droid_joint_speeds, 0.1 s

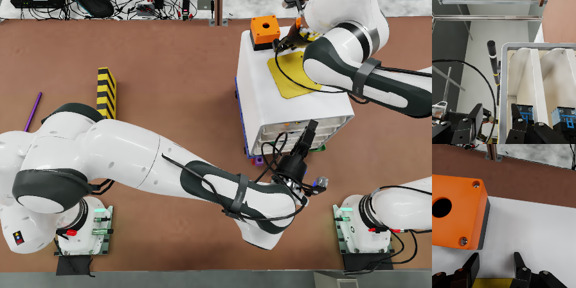R joints 14 -15 21 -126 -3 134 21, 474 -199 382, 40 12 -91, 29 -96 0, 49. L joints -66 32 -32 -99 119 101 -37, 202 -245 373, 87 -49 0, 0 -1 -100, 40. Camera -98 20 1039, 36 0 -93, -1 -100 -1

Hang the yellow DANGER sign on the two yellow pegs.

[0.01, -0.18, 0.04, -0.13, 0.01, -0.08, 0.14, 0.44, 0.00, 0.00, 0.00, 0.00, 0.00, 0.00, 0.00, 0.55]
